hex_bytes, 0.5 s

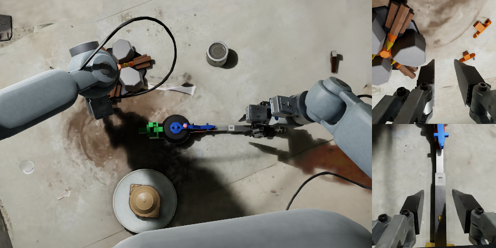R 154 1154 233, -53 85 -2, -4 0 100, 35. L -261 1070 330, -27 94 22, -91 -18 -37, 23. Camera 1204, 0 98 20, 100 0 0

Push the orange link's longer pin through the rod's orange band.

800800800800800800A916BE98A98C7FF94A59BC48
